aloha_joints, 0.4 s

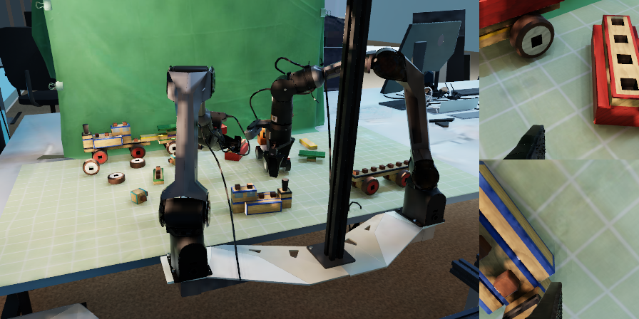R joints 54 105 -80 -4 66 5, 230 -12 92, 7 -1 -100, 76 -65 6, 90. L joints -21 113 -59 21 -27 -13, 478 78 82, 77 -48 -42, -54 -84 -3, 96. Camera -689 424 499, 88 -31 -36, -33 -94 0
[-0.365, 1.980, -1.028, 0.372, -0.471, -0.228, 0.96, 0.940, 1.830, -1.395, -0.072, 1.151, 0.095, 0.90]

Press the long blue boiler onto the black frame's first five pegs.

[-0.365, 1.980, -1.028, 0.372, -0.471, -0.228, 0.97, 1.065, 1.914, -1.477, -0.038, 1.163, -0.117, 0.90]
